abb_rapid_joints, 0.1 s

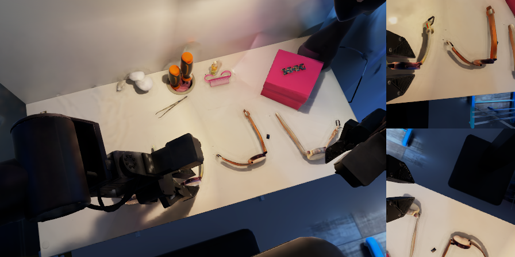R joints -79 -107 86 -151 -4 21 77, 224 -310 89, -4 10 -99, 93 38 0, 22. L joints -78 46 -86 -134 74 62 -5, 276 -11 27, -4 -50 -87, -100 -1 5, 26. Camera 163 13 698, 33 -9 -94, -27 -96 0
T_ROB_R: MoveAbsJ [-79.1,-107.3,85.7,-151.3,-3.7,20.7,77.2], vmax, fine, tool0;
T_ROB_R: g_MoveTo 21.7;
T_ROB_L: MoveAbsJ [-77.7,45.9,-85.6,-133.8,73.8,62.0,-5.1], vmax, fine, tool0;
T_ROB_L: g_MoveTo 25.5;

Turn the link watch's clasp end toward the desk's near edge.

T_ROB_R: g_MoveTo 22.1;
T_ROB_L: MoveAbsJ [-77.9,45.6,-85.8,-133.4,73.3,61.9,-6.1], vmax, fine, tool0;
T_ROB_L: g_MoveTo 27.3;
